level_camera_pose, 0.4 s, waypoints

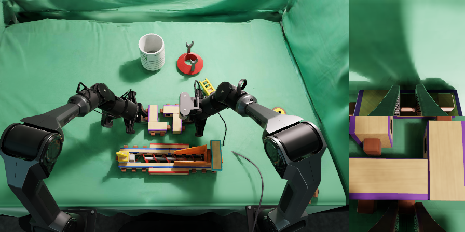R 53 831 333, -49 87 0, 1 0 100, 13. L -93 832 334, 51 86 1, -1 0 100, 13. Camera 851, 1 92 38, 100 -1 0
R513708333451587500501500600013 L477708334551586501499500600013

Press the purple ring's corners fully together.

R513706334450587501502500600000 L477707334550587501498500600000
